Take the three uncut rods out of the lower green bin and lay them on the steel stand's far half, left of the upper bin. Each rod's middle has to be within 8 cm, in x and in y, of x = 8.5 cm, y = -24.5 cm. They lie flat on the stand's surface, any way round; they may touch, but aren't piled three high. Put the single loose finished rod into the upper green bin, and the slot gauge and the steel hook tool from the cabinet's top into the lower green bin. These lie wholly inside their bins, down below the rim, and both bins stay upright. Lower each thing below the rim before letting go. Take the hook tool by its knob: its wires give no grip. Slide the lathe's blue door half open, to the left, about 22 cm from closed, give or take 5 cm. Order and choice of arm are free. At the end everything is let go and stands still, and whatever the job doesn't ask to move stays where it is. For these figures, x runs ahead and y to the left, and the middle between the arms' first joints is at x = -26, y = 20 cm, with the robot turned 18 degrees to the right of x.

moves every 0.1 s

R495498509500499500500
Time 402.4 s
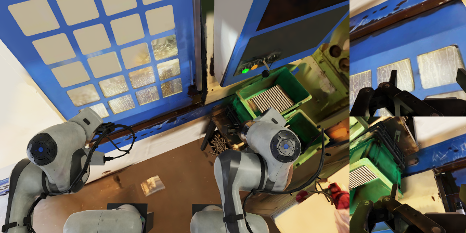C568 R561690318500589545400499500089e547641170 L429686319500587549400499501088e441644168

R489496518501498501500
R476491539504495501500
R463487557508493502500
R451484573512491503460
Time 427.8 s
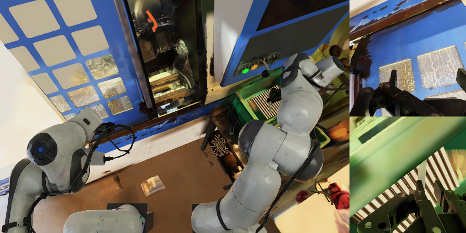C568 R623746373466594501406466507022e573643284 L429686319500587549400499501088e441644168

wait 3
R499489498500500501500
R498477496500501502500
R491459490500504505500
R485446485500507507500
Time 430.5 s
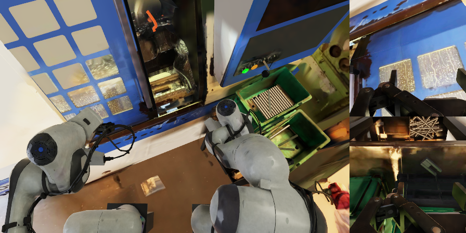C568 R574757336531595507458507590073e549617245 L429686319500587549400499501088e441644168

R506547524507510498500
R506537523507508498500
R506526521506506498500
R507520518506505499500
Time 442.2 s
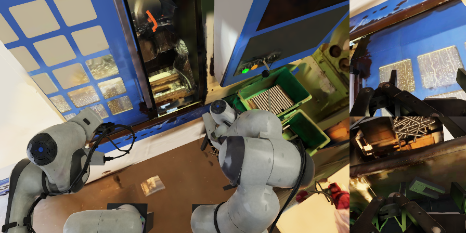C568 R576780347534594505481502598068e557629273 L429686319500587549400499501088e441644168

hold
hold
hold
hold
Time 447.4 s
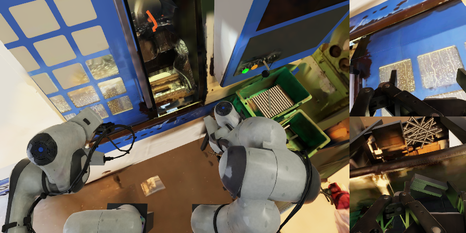C568 R575773338527596501477505597056e555623262 L429686319500587549400499501088e441644168

R517425440497491506490
R522423437498491506490
R530423440501491506490
R536425443502491507490
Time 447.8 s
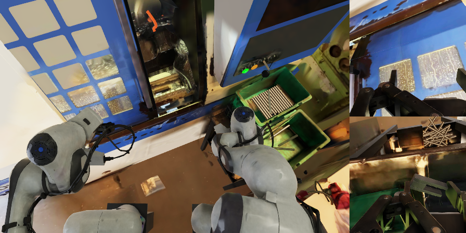C568 R581757322521598499470508595056e548616237 L429686319500587549400499501088e441644168

R546434452504491509490
R552442461504491510490
R563460478504492511490
R573475491502493512490
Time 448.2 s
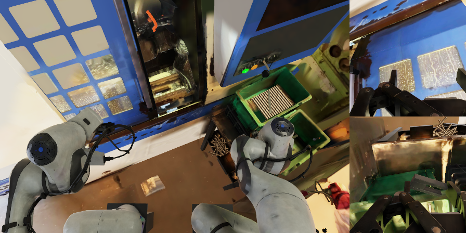C568 R596741307512599502462503592056e544618212 L429686319500587549400499501088e441644168

R576498508500495512490
R578517520498496511490
R567544523497497510490
R556565524497497509490
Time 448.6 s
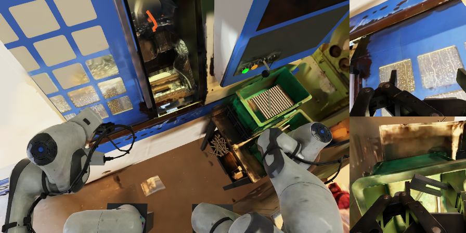C568 R615745306497600504459495591056e553617225 L429686319500587549400499501088e441644168

R539576519498497506490
R527578513498496504490
R517567509499497503490
R513552509501497502490
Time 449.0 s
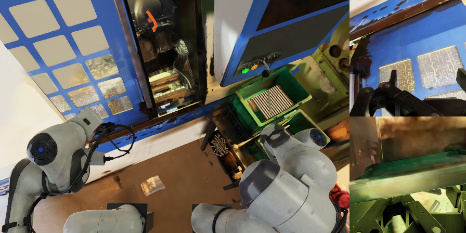C568 R619766305491600501458495591056e563619248 L429686319500587549400499501088e441644168

R512535513503498500490
R510524515504498500490
R510516516504498499490
R510512515504498499490
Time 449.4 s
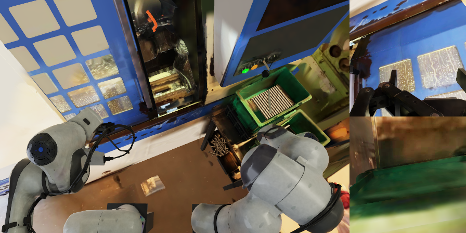C568 R619777305489599500457495590056e566623259 L429686319500587549400499501088e441644168

R512509515503498499490
R512508514503498499490
R512505514503499499490
R512504513503499499490
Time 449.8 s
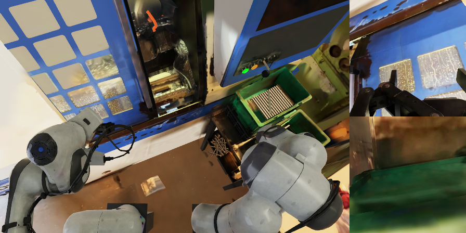C568 R619778305489599500457495590056e566624260 L429686319500587549400499501088e441644168

R512504513503499499490
R512504513503499499490
R512504513503499499490
R512504513503499499490
R511504511
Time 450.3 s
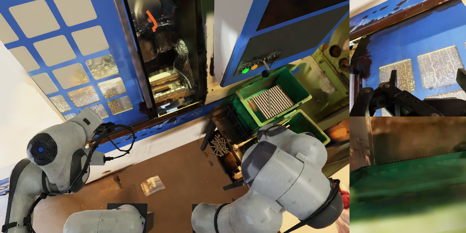C568 R620779307490599502457493590056e567625261 L429686319500587549400499501088e441644168

R508503507
R505503503
R502502501
R500502499
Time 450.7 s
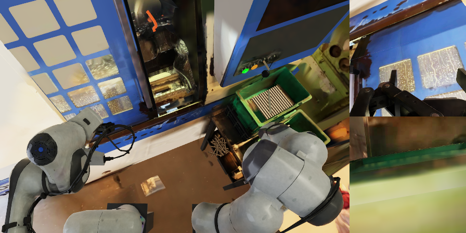C568 R622779309490599503456493590056e568625262 L429686319500587549400499501088e441644168

R500502499
R500502499500500500514
R500502499500500500512
R500501499500500500512
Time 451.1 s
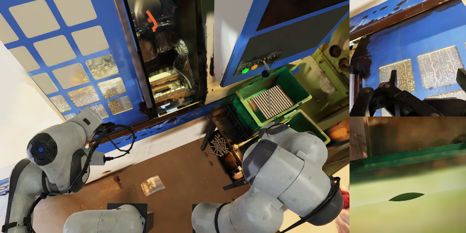C568 R622779308490599503456493590064e568626262 L429686319500587549400499501088e441644168

R500501499500500500508
hold
R499496502
R499495502
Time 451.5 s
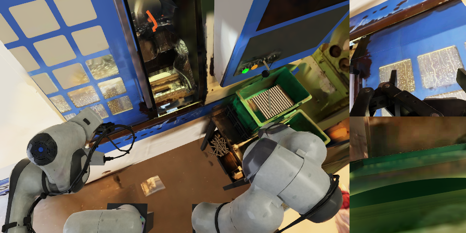C568 R622780308490599502456493590068e568626264 L429686319500587549400499501088e441644168

R499495501
R498495500
R498496500
R498496500
R498496499
R498496499
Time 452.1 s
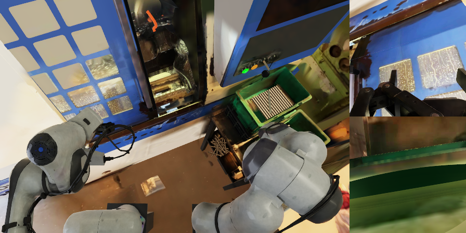C568 R622780309490599503456493590068e568626263 L429686319500587549400499501088e441644168

R497497498
R497499498
R496500497
R497501497
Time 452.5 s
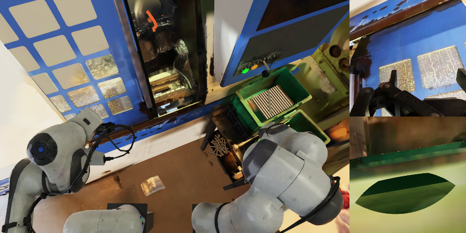C568 R622779309490599504456493590068e568626263 L429686319500587549400499501088e441644168

R498500498
hold
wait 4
R503491501
R505482502500502500500
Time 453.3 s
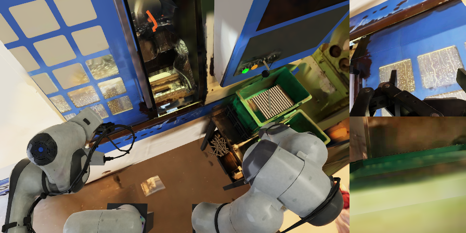C568 R621778308489599504456492590068e568625261 L429686319500587549400499501088e441644168

R517467510498505499500
R528455518496507499500
R541453530495508499461
R551457539495508499461
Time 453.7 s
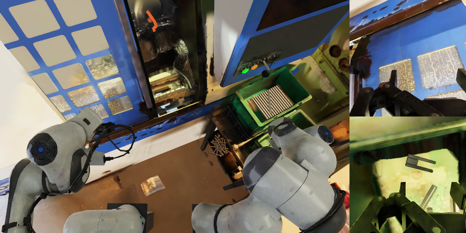C568 R627768312489599503461492592067e566623257 L429686319500587549400499501088e441644168

R558479542497503500462
R562501542497499500478
R558524535498496501495
R553540531499494503500
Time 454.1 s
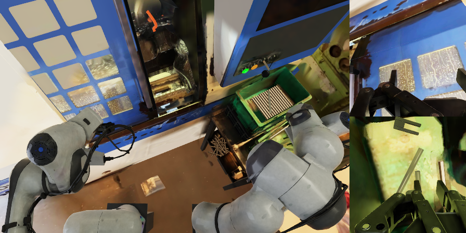C568 R643759323487599506461490592029e571627262 L429686319500587549400499501088e441644168

R543543524499494503500
R534538520499496503500
R522527516499497502500
R513517514
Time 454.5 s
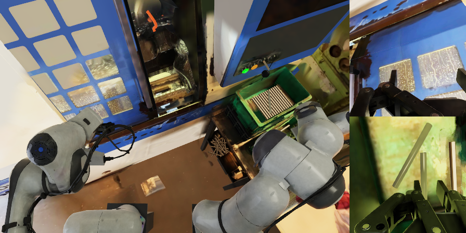C568 R652767327484599505458489590029e578635271 L429686319500587549400499501088e441644168

R507510512
R504508510
R503508508
R502509507
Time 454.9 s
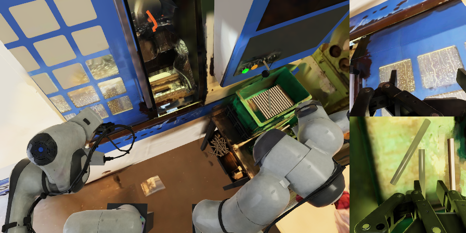C568 R652767328484599505457489590029e579636272 L429686319500587549400499501088e441644168

R503510506
R503509504
R503506502
R502503501
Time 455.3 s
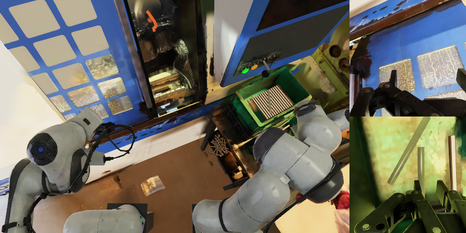C568 R653770329484599504457489590029e580638274 L429686319500587549400499501088e441644168

hold
R500497500
R499497499
R498497499
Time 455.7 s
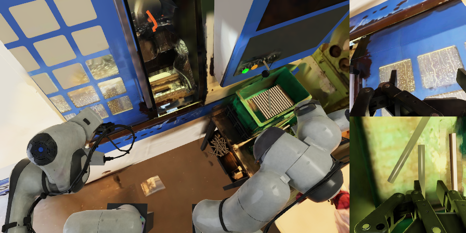C568 R653770330484599504457489590029e580638275 L429686319500587549400499501088e441644168

R498497499
R498497499
R498497499
R498497499
R498498499
R498498499
R498499498
R498500498
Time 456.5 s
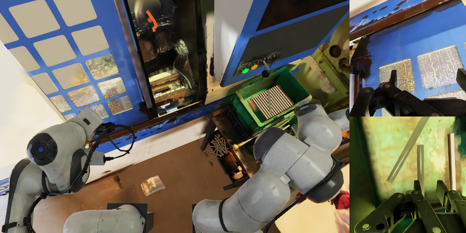C568 R653770330484599504457489590029e580638274 L429686319500587549400499501088e441644168

R498501498
R498501498
hold
hold
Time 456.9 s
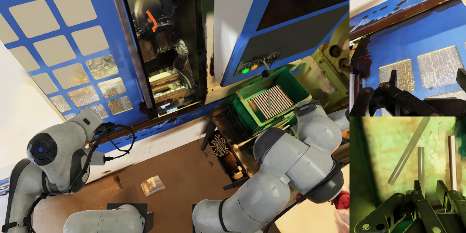C568 R653770329483599504457489590029e580638274 L429686319500587549400499501088e441644168

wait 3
R500508500
R499516499500501500500
R499521499
R500523500500502500500
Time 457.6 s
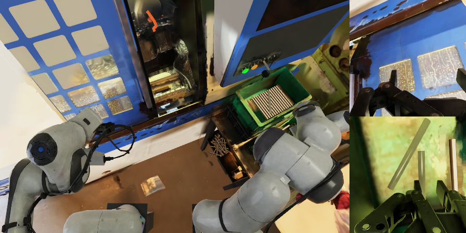C568 R651772328483598504458489590029e580638274 L429686319500587549400499501088e441644168

R502522500
R504521501
R506518502
R506516502
